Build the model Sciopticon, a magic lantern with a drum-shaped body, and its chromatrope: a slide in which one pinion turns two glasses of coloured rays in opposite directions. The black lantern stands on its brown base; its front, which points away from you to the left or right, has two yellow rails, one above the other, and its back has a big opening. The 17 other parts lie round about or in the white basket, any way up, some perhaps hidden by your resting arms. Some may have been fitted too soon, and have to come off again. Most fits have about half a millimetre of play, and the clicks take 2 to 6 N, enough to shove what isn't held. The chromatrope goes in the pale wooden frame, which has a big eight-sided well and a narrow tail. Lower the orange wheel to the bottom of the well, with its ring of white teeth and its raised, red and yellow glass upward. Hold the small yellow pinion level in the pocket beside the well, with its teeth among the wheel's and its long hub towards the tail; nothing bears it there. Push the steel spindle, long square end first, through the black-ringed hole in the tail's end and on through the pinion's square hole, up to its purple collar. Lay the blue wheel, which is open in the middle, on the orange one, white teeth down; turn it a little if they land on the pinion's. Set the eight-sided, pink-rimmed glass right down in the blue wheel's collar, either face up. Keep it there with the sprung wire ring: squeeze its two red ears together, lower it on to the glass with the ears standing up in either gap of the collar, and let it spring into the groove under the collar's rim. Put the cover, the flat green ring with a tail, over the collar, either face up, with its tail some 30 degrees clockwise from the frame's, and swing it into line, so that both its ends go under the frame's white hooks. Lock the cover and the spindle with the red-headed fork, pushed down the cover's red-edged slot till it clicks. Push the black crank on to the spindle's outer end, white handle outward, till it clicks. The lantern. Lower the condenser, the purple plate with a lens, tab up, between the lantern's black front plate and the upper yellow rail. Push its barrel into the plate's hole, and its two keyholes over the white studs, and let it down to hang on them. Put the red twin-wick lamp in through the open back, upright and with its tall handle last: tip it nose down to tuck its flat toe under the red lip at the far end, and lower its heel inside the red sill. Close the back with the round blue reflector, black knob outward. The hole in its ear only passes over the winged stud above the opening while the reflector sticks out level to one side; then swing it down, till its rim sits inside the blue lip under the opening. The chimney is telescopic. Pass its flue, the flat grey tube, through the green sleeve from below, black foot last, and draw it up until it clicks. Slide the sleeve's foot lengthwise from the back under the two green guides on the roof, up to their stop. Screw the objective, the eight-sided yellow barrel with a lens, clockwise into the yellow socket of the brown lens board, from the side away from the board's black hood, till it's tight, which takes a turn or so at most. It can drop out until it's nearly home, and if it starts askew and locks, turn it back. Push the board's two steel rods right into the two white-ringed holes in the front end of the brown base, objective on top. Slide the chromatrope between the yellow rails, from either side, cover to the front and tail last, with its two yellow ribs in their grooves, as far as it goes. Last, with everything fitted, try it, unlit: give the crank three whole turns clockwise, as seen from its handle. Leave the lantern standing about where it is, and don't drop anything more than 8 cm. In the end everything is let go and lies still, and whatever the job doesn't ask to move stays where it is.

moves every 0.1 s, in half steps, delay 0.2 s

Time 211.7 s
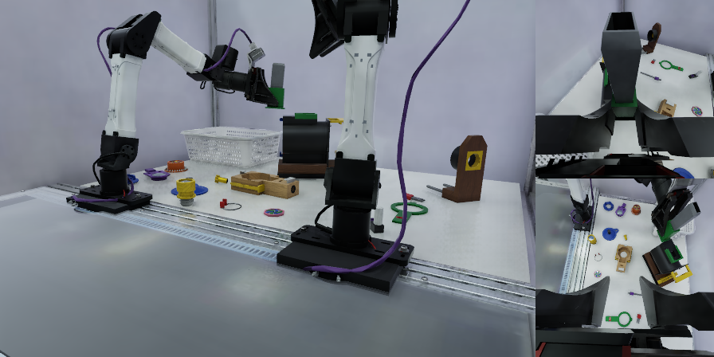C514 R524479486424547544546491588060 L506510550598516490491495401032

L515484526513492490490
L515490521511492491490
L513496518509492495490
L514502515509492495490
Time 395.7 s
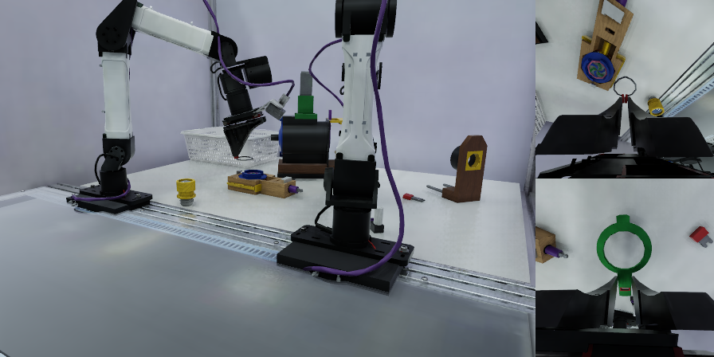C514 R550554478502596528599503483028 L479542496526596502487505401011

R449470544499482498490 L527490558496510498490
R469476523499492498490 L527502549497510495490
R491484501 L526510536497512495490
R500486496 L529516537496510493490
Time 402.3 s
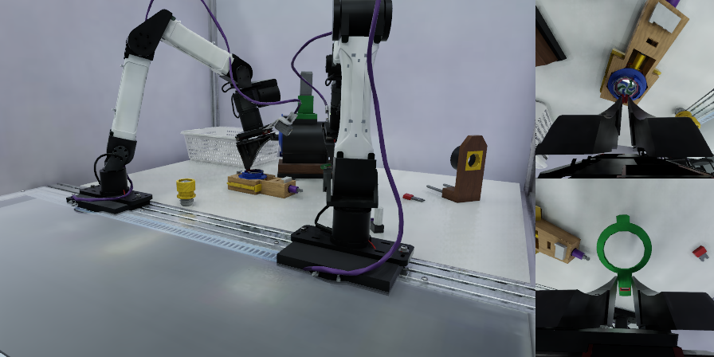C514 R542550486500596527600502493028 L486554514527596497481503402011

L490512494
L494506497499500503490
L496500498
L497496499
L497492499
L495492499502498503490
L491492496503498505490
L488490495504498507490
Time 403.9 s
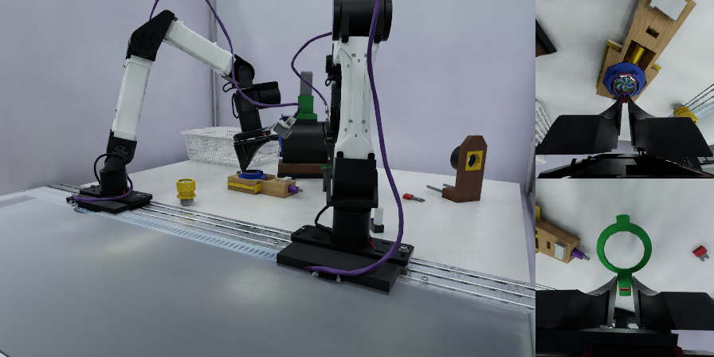C514 R542550486500596527600502493028 L483555513521598497482501402011

L506486503
L505488501
L504490502
L503492501
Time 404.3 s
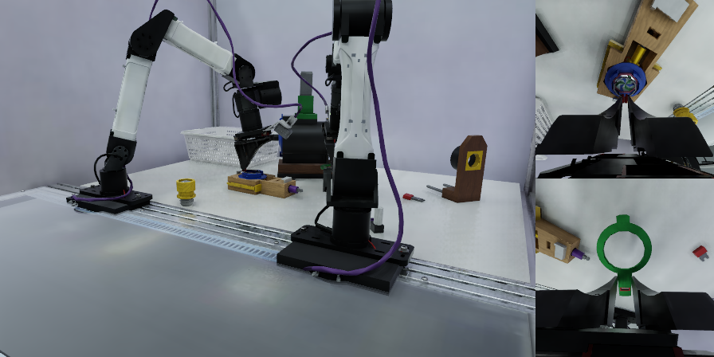C514 R542550486500596527600502493028 L483555513520598499483503401011

L504492500
L504492500
L503494501
L503496501
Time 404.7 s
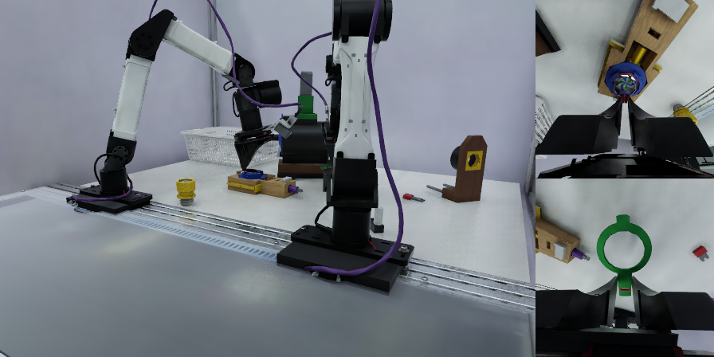C514 R542550486500596527600502493028 L483554513521598500483503401011

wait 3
L502502499
L502502496
L502502496
L504504495
L504506495498502501490
L502510496
L503512498
L503514498498502504490
L503518498
L503520498496502505490
L501526497497502506490
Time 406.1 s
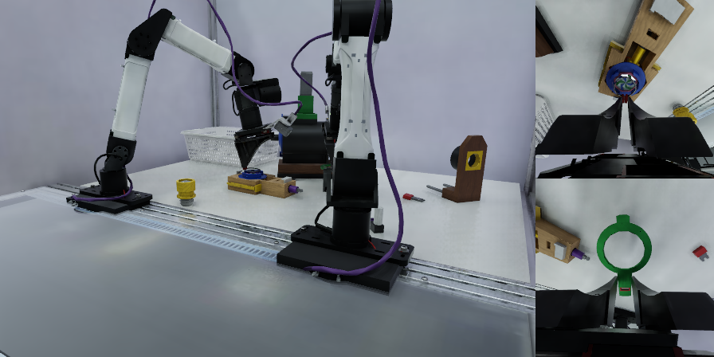C514 R542550486500596527600502493028 L484553513522598500483504402011

L501528497495502508490
L500530496495502508490
L500528496495500508490
L498528497495500508490
L498526497495502508490
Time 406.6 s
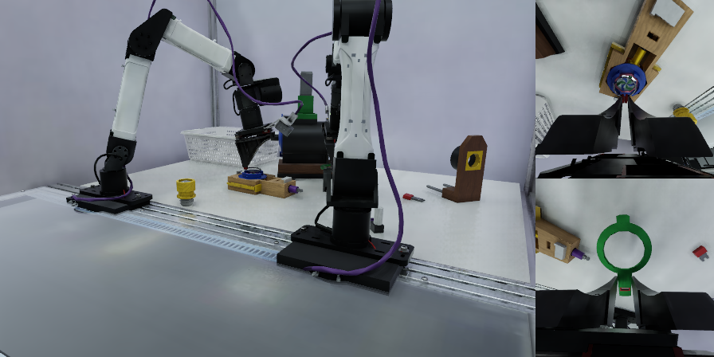C514 R542550486500596527600502493028 L484553513522598500483504402011

L498526497495502508490
L498524497497502506490
L498514497
L499506498
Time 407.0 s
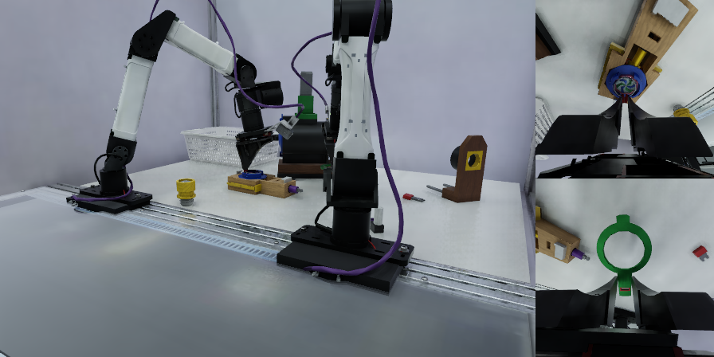C514 R542550486500596527600502493028 L484555513520598499483502401011

L499504498
L499504498
L499504498
L499504498
L499504498
L499504498
L499504498
L499504498
L499504498
L499504498
L499504498
L499504498
L499504498498500501519
L499504498498500501519
L499502498500500500517
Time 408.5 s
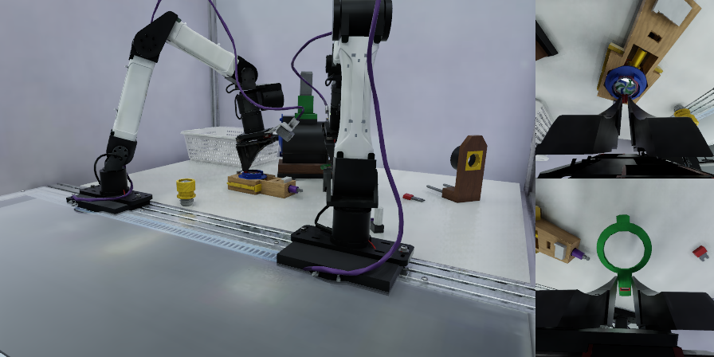C514 R542550486500596527600502493028 L484556513519598499483502402011

hold
hold
hold
L497482499
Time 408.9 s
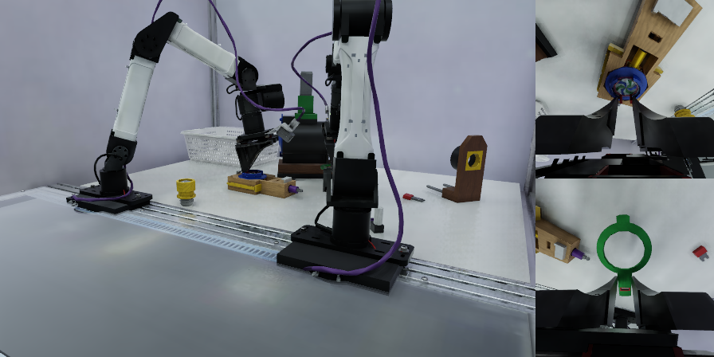C514 R542550486500596527600502493028 L484556513519598498482502402029

L497464499
L497448502
L498432504
L498438504
L494452501
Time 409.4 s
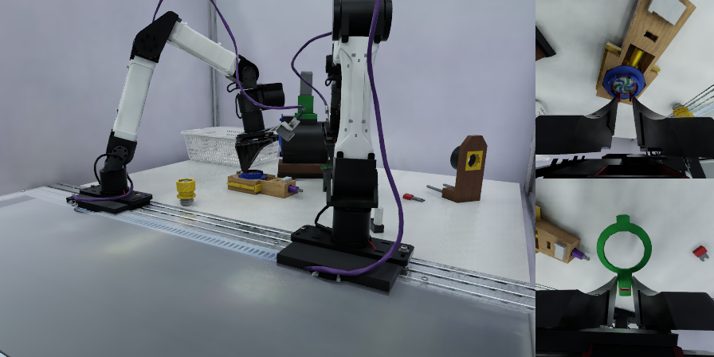C514 R542550486500596527600502493028 L484555513518598497481501402029

L489466502
L492468502
L496468505
L498468504502498496500
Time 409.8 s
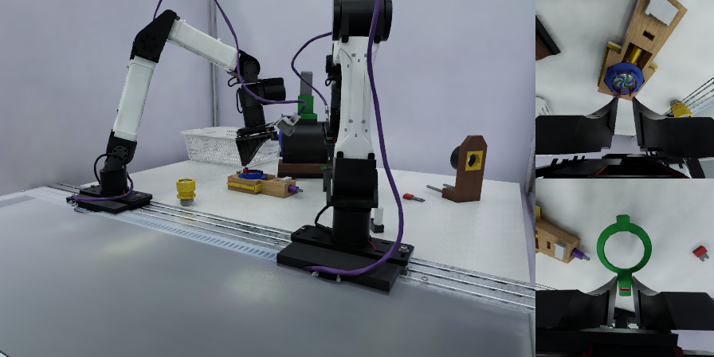C514 R542550486500596527600502493028 L484552513517599497481500402029

L500468504503498494500
L501470506503498494500
L500478504503498494500
L502488503
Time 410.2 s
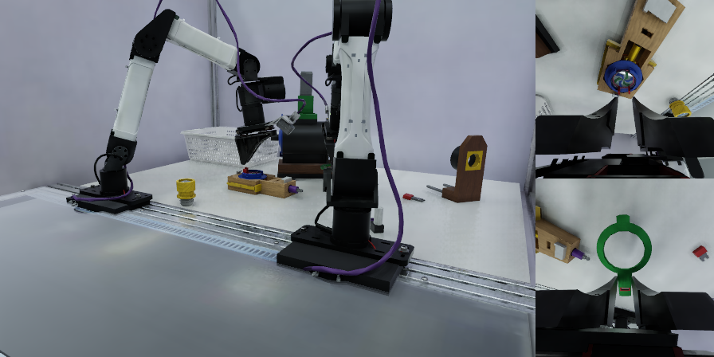C514 R542550486500596527600502493028 L484551512516599497481500402029

hold
L501506502
L499506503
L501506502
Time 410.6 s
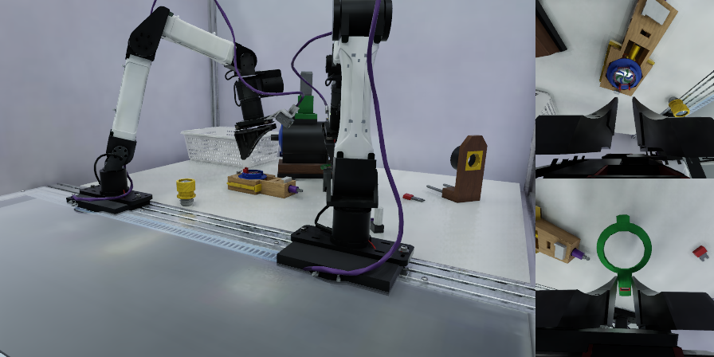C514 R542550486500596527600502493028 L484547512519598498482502402029

L501506502
L500506500
L500506500
L500506500
L501506502
L501506502
L501506502
L501504502
L501504502
L501504502
L500504500
L478494483497508495515
L458484464496518489515
L441476447493524483511
R475488508500492500490 L434458437491530477516
R446478515500484500490 L443450436490532471516
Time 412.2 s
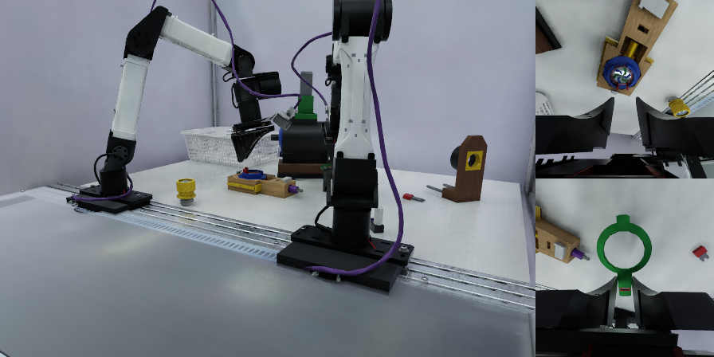C514 R542550486500596527600502493028 L480548511519598497480501402043

R422466525500476500490 L444456433490536471511
R438468525500482500490 L459476447491528480500
R441474526500484500490 L457480447490530483513
R440490520493486500490 L451480441488530484513
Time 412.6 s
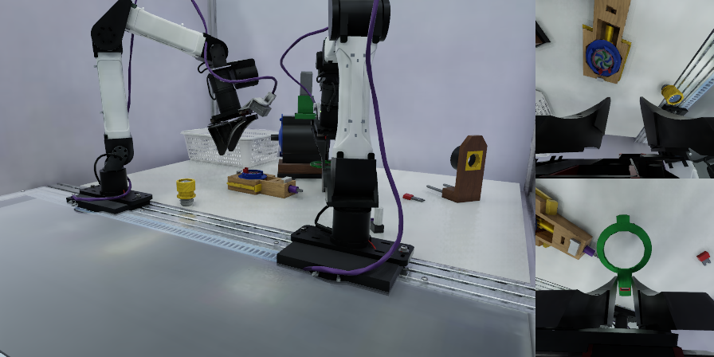C514 R534546487497596528600502502028 L471541503530595492469502405059

R424494522490482499490 L435480429487534482510
R437496519493486500490 L447480443489528486500
R437498519495484499490 L445478439489530486500
R440500520495486499490 L441484435486532488500
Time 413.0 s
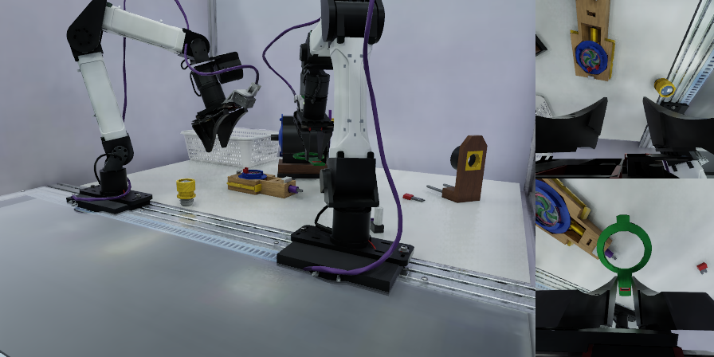C514 R524543491494596528599502513028 L465537497538592486460503409072

R424500529495482499490 L425486424486536488500
R437504523496486498490 L437488437487530489500
R435508520496484498490 L458494453488522495500
R438510521495484496490 L474508469489514502500
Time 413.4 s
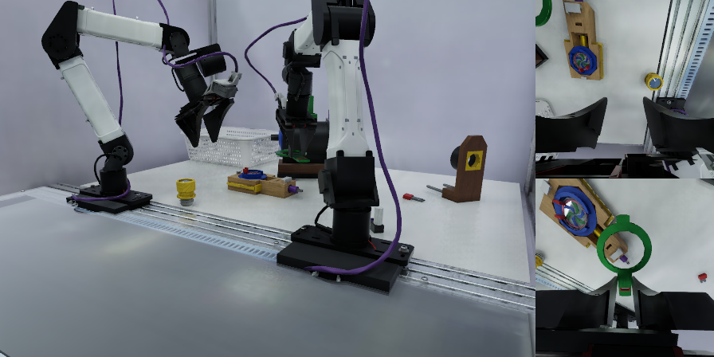C514 R513542494491596527597503523028 L458533491544588480450505414072

R425512530496480498490 L481516476490510506500
R441512526496484498490 L482516478491510505500
R443520518496484498490 L483516480491508505500
R453524514496486498490 L485512483494508506500
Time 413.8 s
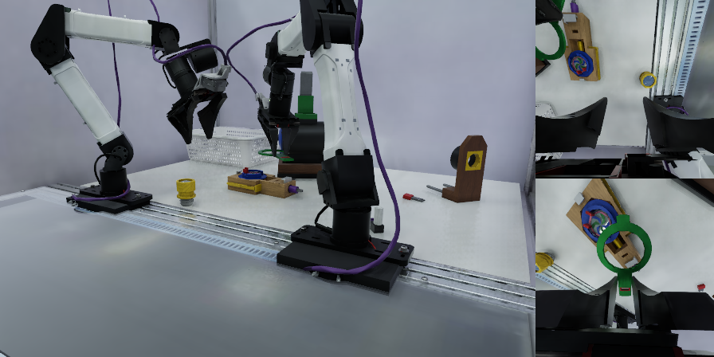C514 R503542498489596526595503532028 L456531488546586477446506416072

R451524520496486498490 L491506489495504503500
R452526521499486498490 L496500493
R461520516499488498490
R477524512502492499490
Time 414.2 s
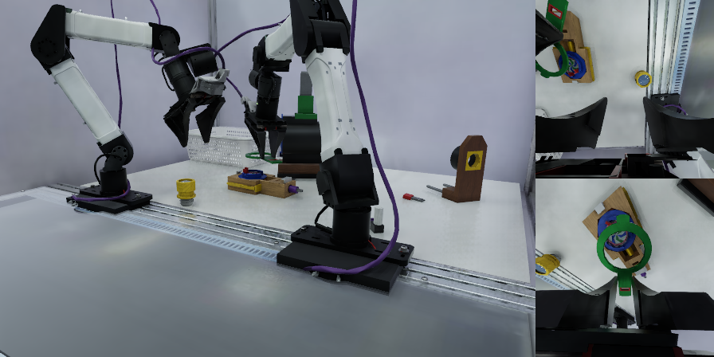C514 R496544499488596524593503537028 L454533486543586473444502417072

R488524514
R493528516
R495534512504498500490
R496538509
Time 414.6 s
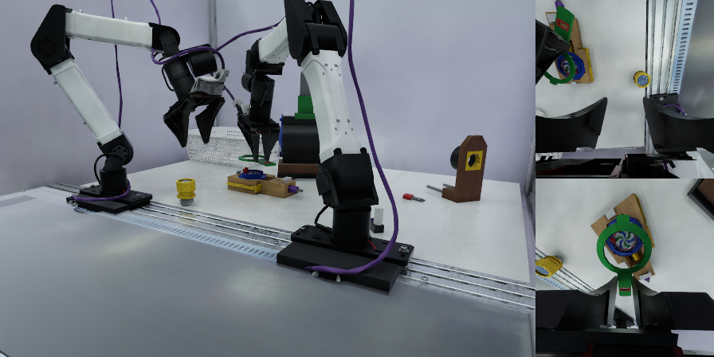C514 R492546500487596523591503541028 L454533486542586472443501418072

R495538508505496501490
R494530513508496502490
R494522513508498502490
R493506516508498502490
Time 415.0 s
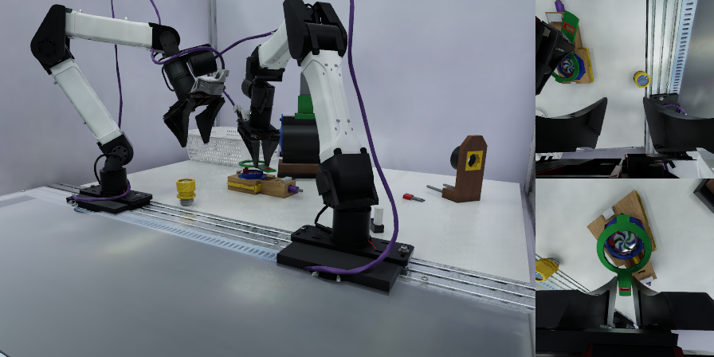C514 R492551500487596523591502541028 L454533486542586472443501418072

R491498517508498502490
R492496514505498501490
R495496512
R494496510
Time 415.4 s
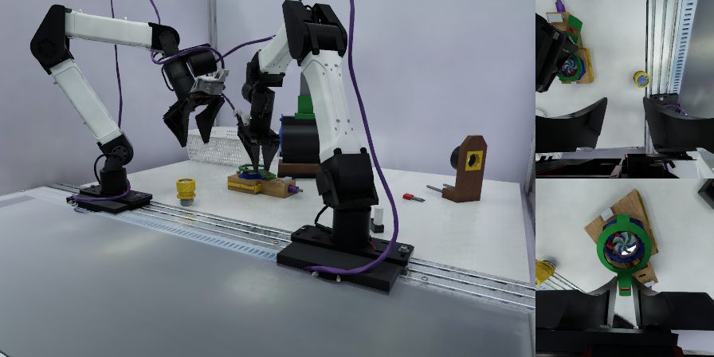C514 R492553500486596525591502542028 L454533486543586472443501418072

R494496510
R494498510
R495498508
R497498506
R496498505
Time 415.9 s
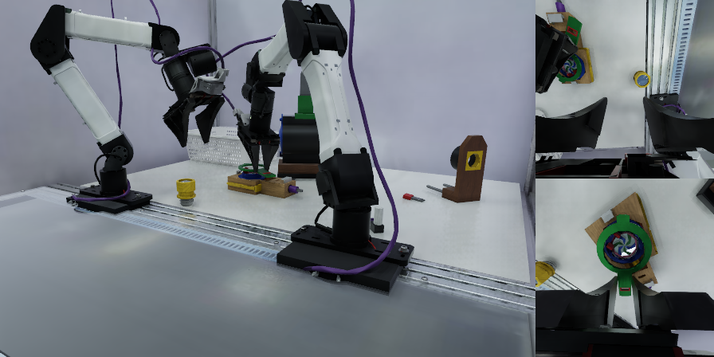C514 R492553501486596525591502542028 L454533486543586472443501418072

R498498504
hold
hold
R502504499
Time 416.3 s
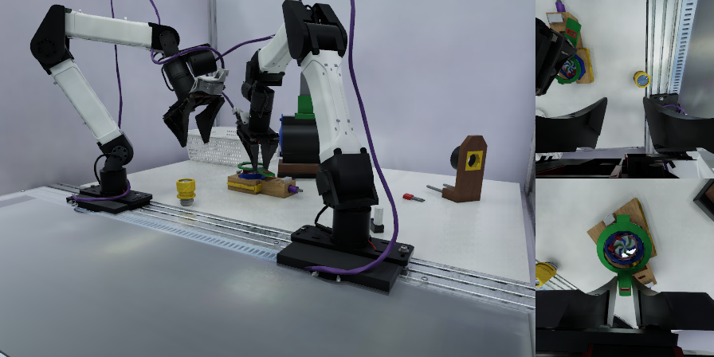C514 R491552501486595527591502542028 L454533486543586472443501418072

R502504499
R502504499
R502504499
R502504499
hold
R502504499
R502504499
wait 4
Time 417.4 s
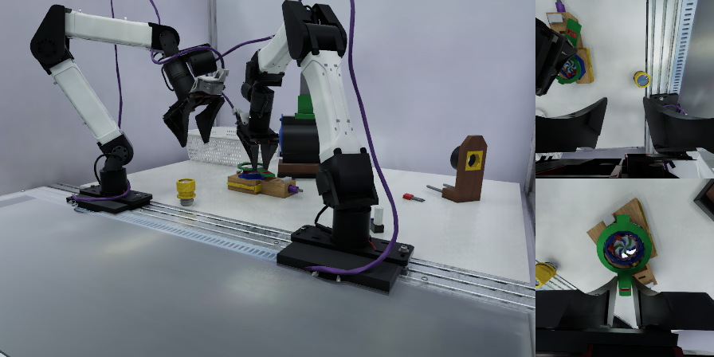C514 R491553501486595526591502542028 L454533486543586472443501418072

R502504499
R502508499
R502510499497500499490
R503514501
R503518501496500498490
R503516501
R503508501
R502502503
hold
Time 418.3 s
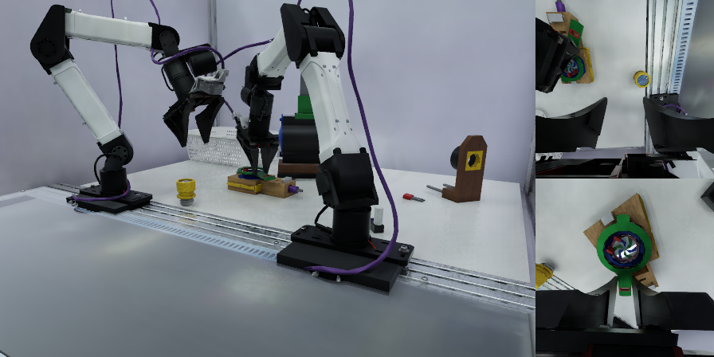C514 R491555501486596524590502543028 L454533486543586472443502418072

hold
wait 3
R500502500
hold
R502504499497500499490
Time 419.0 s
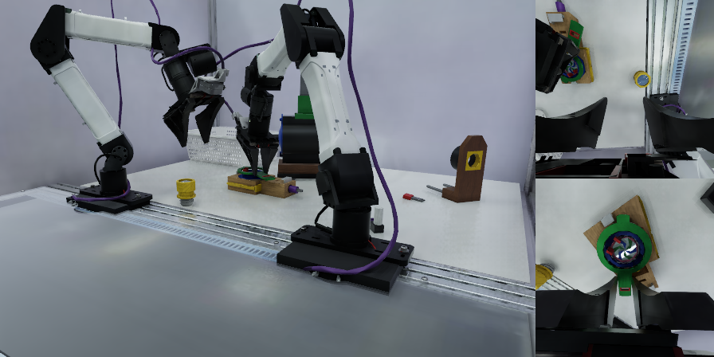C514 R491555501486596525590502543028 L454533486543586472443502418072

R502508499
R502510499
R499510498
R499512498496500500490
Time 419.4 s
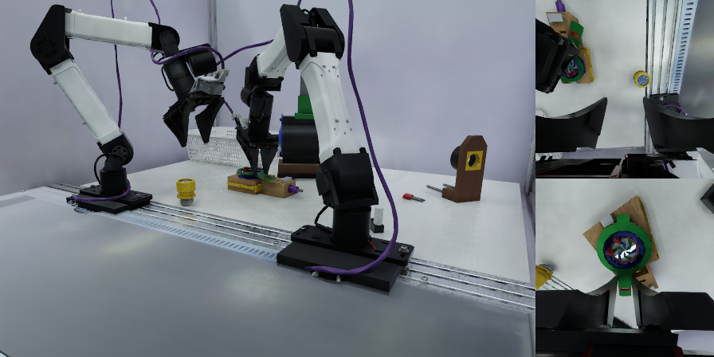C514 R491556502487596525590502543028 L454533486543586472443502418072

R499514498
R499518498495500499490
R497522499495500499490
R497520499
R497512499
hold
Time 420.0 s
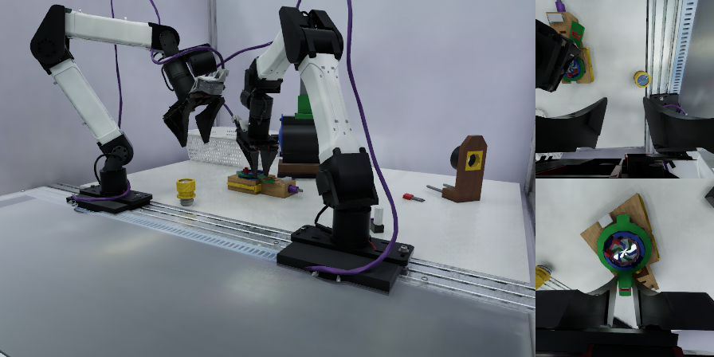C514 R491558501487597523590502543028 L454533486543586472443502418072

hold
R501500502500494500490
R505500504500486500490
R508502505500480500490
R508502505500476500490
R510504506498474501490
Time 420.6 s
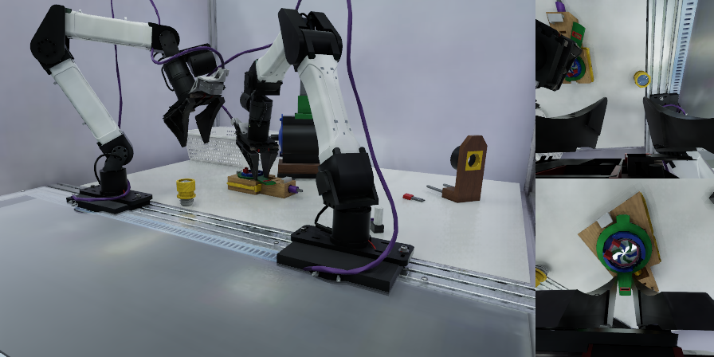C514 R492558502488597522589501545028 L454533486543586472443502418072

R510504506497472499490
R510504506497472499490
R510502506497470499490
R510504506498470501490
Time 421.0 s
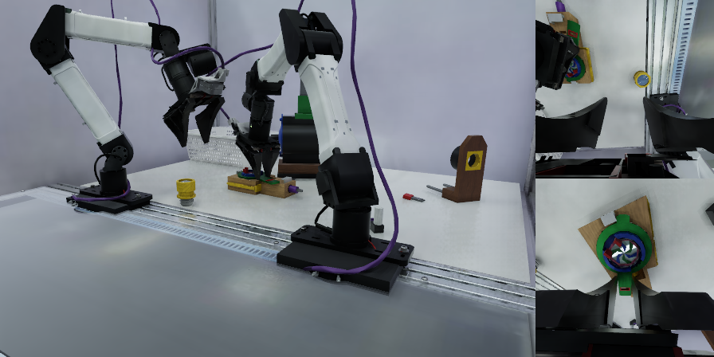C514 R493558502486597521583500555028 L454533486543586472443502418072

R510504506498470501490
R510504506498470501490
R510502506497470499490
R510502506497468499490
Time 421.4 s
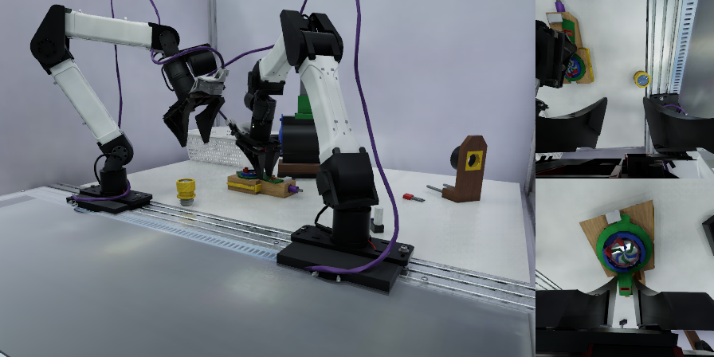C514 R494558503484597519576500565028 L454533486543586472443502418072

R510502506497468499490
R512502505497470499490
R511502503497470499490
R511500503497472499490
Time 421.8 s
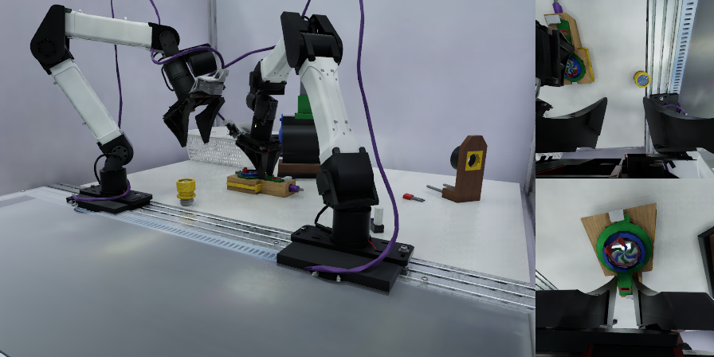C514 R495558505481597517567500574028 L454533486543586472443502418072

R511500503497472499490
R510500501497480499490
R511500498497486499490
R510502497497492499490
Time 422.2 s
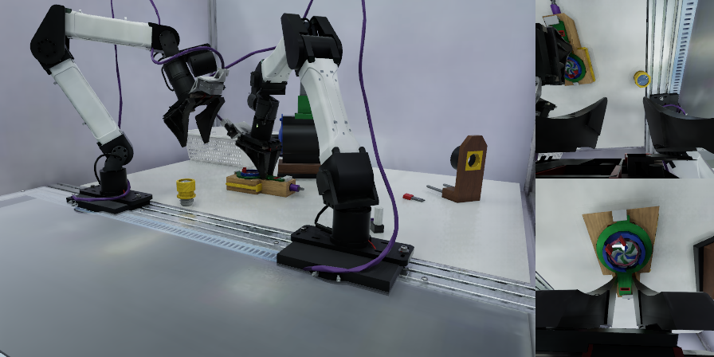C514 R495558506479597515557500582028 L454533486543586472443502418072

R510502497495494499490
R511502496
R511502496
R510500494
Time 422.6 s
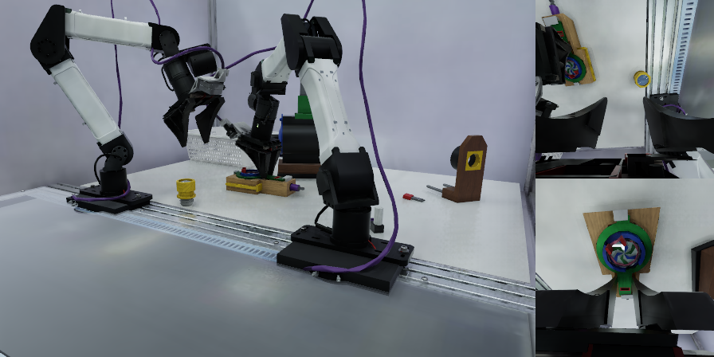C514 R495558506478597514554500584028 L454533486543586472443502418072

R508502493
R506500494
R506500494
R503500494
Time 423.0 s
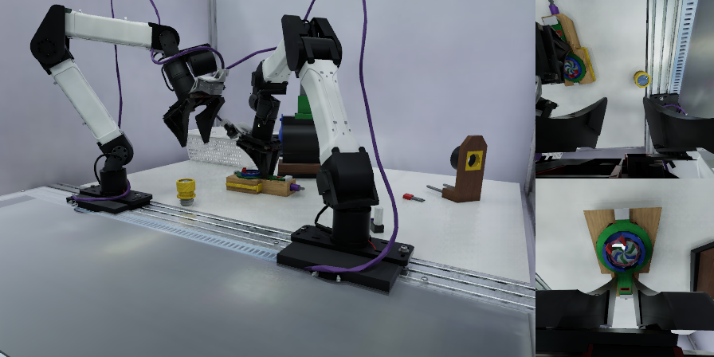C514 R496558507478597513551501586028 L454533486543586472443502418072

R503500494
R501500495
R501500495
R500500496
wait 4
R501500497500502500515
R501500497500502500515
R501500497500502500514
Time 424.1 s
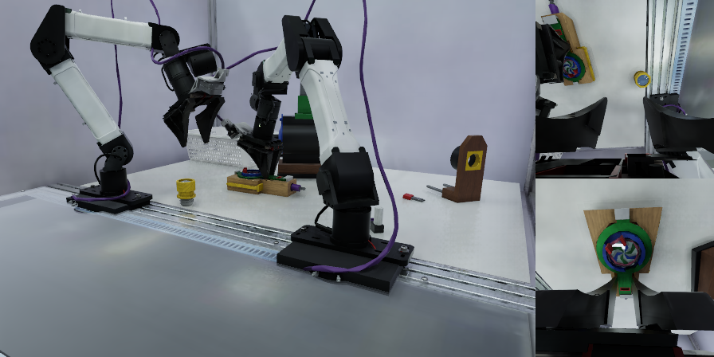C514 R496558507478597512552501585028 L454533486543586472443502418072

R497500502
R493500504
R493500504
R493500504
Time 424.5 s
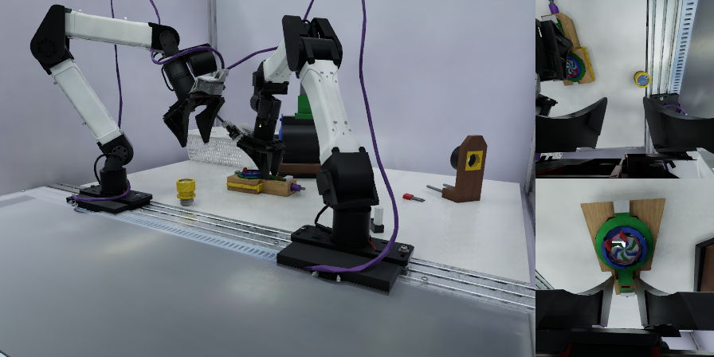C514 R497558505480597511553502585042 L454533486543586472443502418072

R497472502
R498444501
R526432496502500499500
R551424493501502497500
R564432490500502496500
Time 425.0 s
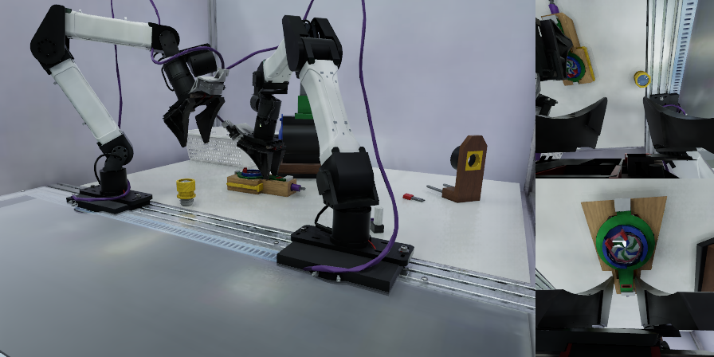C514 R498557505480598510554502584042 L454533486543586472443502418072

R578440486498502492505
R582448486498500489505
R588454483497498488500
R566458486499496491500
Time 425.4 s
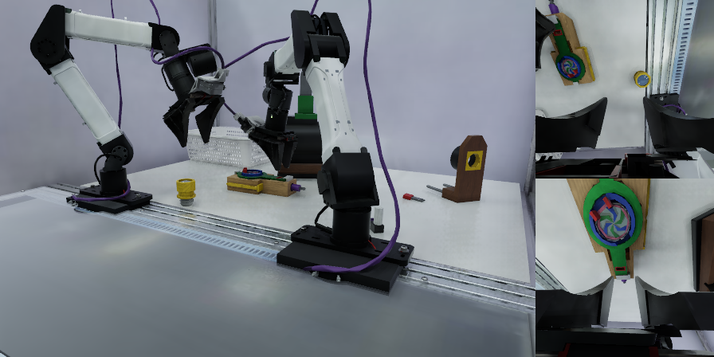C514 R506552504482598508557503582043 L454533486543586472443502418072

R571460483499496491500 L528508511494498494507
R575464481498496489500 L554516524491496489507
R587466479496496489500 L578522533485496483505
R571472479496498489500 L566518526486498485500
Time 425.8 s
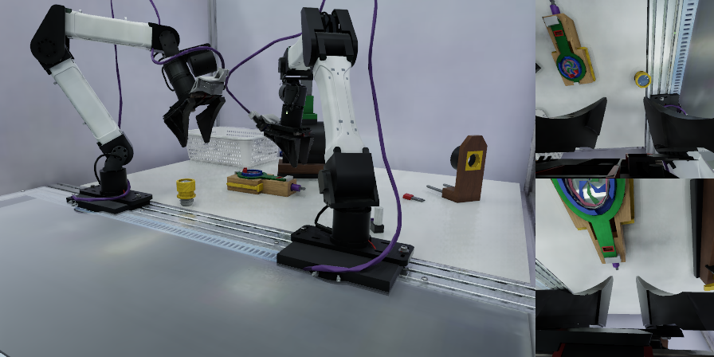C514 R518549503487599506559503580046 L455533486544586472444502417076

R575476477494496490506 L568516529485500479500
R574478475493496488506 L570516533485502474500
R586478472493496488505 L579522544482500473500
R569478475494496490500 L563520532485502479500
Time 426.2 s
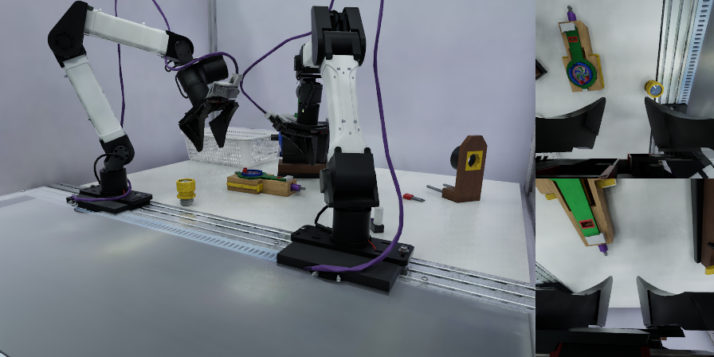C514 R530548501491600504562502579050 L464536492549582470448500415078

R575478474494498490500 L562518533487504475507
R575480474493496488500 L563514539487504470507
R586480472492496486500 L568522553485500467505
R569482475494496490500 L554520540487502475500
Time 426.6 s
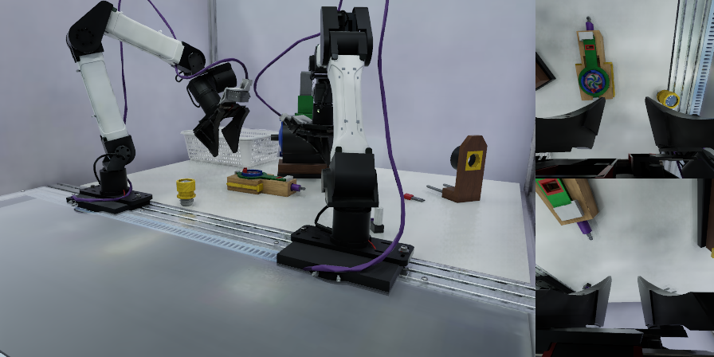C514 R541548499495600502564502577053 L473541498556576466450498413082

R574484475493496488505 L552520544490502471500
R575488477491496489505 L549518548490504467500
R584490473490496487500 L553528562488502463500
R568490478489498490500 L540524548490502471500
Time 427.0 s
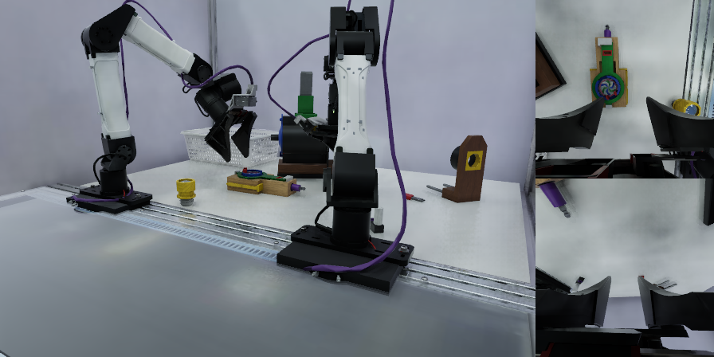C514 R551548497499600500565501576054 L479545505563569465453498412085

R574496479488498488500 L529508522494506478500
R573500482488496488500 L520490502499508482500
R587508481486496488500 L514486496498508485500
R570510484488496491500 L509490495498506489500
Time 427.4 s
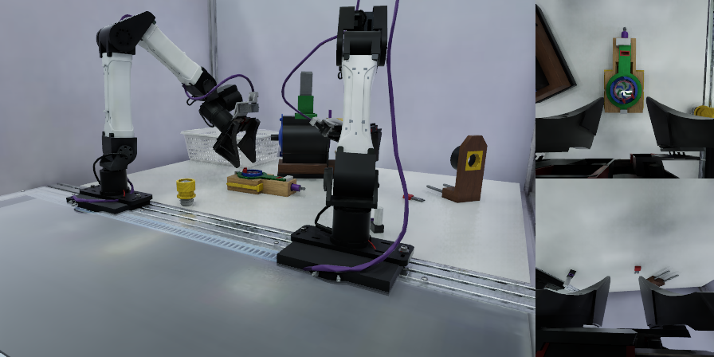C514 R564546494505600497567499574057 L484550513571561464455499411085

R574514484487496489500 L506492494498506492500
R568514485488496491500 L502496496497504495500
R567516488489496490500
R566516489489496490500
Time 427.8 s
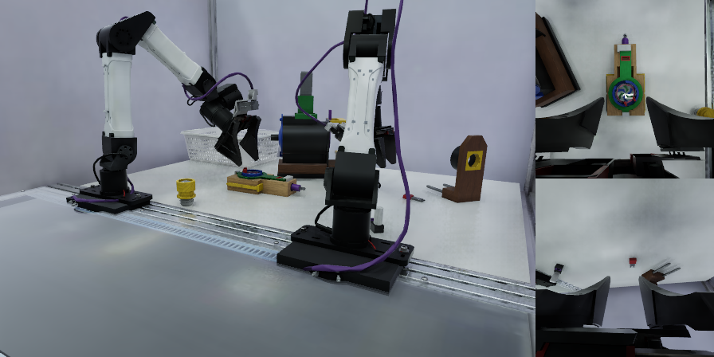C514 R574548492508599494569499572057 L486549513572558463453501412085

R547510493491496493500
R531516501494494494500
R516522504495492496500 L498504501
R512528505496494498500 L497504499
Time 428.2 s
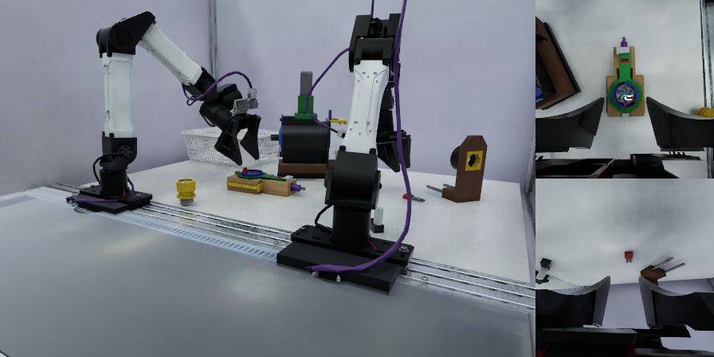C514 R583550489511599489570500572057 L486548513573556461452501412085

R512532500495494499500
R509536495493494500500
R509536492493496500500
R509534492493496500500
